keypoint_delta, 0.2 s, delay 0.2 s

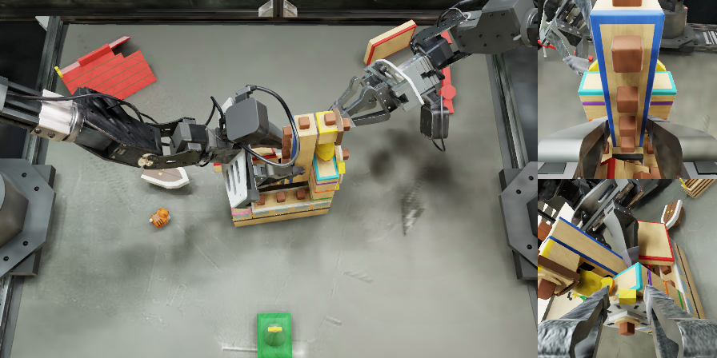R 98 672 374, -81 35 -48, -11 71 70, 30. L 38 700 325, 89 44 13, 14 0 -99, 31. Camera 839, 0 92 38, 100 0 0

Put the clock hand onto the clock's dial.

R510495503500498497499504503 L500500500495500531504501469
